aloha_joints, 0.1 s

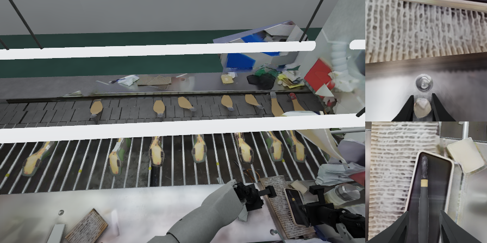R joints 34 -32 -12 103 -21 -41 15, 350 -459 83, 50 7 -86, 14 -99 0, 34. L joints 15 -2 -56 -62 -15 23 36, 394 -297 19, 4 -66 -75, -100 -7 1, 20. Torso joints -170. Base. Camera 157 62 900, 63 -1 -78, -1 -100 0
[0.266, -0.030, -0.986, -1.079, -0.262, 0.401, 0.626, 0.22, 0.602, -0.559, -0.211, 1.793, -0.367, -0.720, 0.262, 0.38, -0.170, 0.000, 0.000, 0.000]

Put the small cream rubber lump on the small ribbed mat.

[0.270, 0.019, -1.025, -1.202, -0.221, 0.490, 0.644, 0.08, 0.635, -0.614, -0.224, 1.847, -0.370, -0.718, 0.319, 0.40, -0.170, 0.000, 0.000, 0.000]
